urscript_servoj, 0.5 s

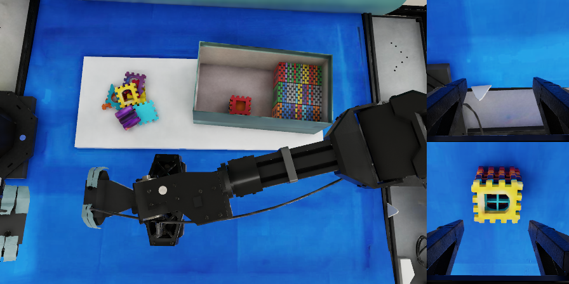R joints 13 46 -39 1 86 14, -132 57 78, 0 -5 -100, 100 -1 0, 58. L joints -52 -27 48 0 67 -52, -164 343 135, -3 -3 -100, -100 1 3, 58. Camera -130 10 655, 20 -5 -98, 1 -100 6
servoj([0.2349, 0.7969, -0.6736, 0.0145, 1.4998, 0.2487]) # right
rq_move(13) # right
servoj([-0.9159, -0.4636, 0.8301, 0.0015, 1.1622, -0.9008]) # left
rq_move(17) # left

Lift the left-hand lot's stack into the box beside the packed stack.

servoj([0.2300, 0.7911, -0.6924, 0.0142, 1.4863, 0.2431]) # right
rq_move(15) # right
servoj([-0.9288, -0.4534, 0.8422, 0.0111, 1.1665, -0.9085]) # left
rq_move(16) # left
